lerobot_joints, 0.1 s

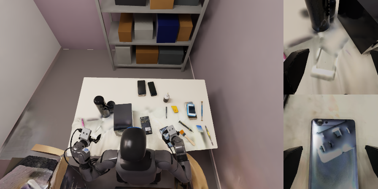R joints 14 -39 -12 -37 25 54 26, 201 -209 35, 57 29 -77, 45 -89 -1, 82. L joints 17 40 73 -50 -11 76 -82, 161 276 171, 75 -29 -59, -35 -94 2, 82. Camera -111 -33 1180, 48 1 -88, 2 -100 0
{"right_j1.pos": 14.3, "right_j2.pos": -39.2, "right_j3.pos": -12.1, "right_j4.pos": -37.1, "right_j5.pos": 25.3, "right_j6.pos": 54.2, "right_j7.pos": 26.4, "right_grip.pos": 100, "left_j1.pos": 16.7, "left_j2.pos": 39.7, "left_j3.pos": 73.3, "left_j4.pos": -50.1, "left_j5.pos": -10.7, "left_j6.pos": 76.3, "left_j7.pos": -81.6, "left_grip.pos": 100}

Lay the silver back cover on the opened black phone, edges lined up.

{"right_j1.pos": 13.1, "right_j2.pos": -38.5, "right_j3.pos": -10.2, "right_j4.pos": -36.0, "right_j5.pos": 24.3, "right_j6.pos": 54.5, "right_j7.pos": 25.0, "right_grip.pos": 100, "left_j1.pos": 16.7, "left_j2.pos": 39.7, "left_j3.pos": 73.3, "left_j4.pos": -50.1, "left_j5.pos": -10.7, "left_j6.pos": 76.3, "left_j7.pos": -81.6, "left_grip.pos": 100}
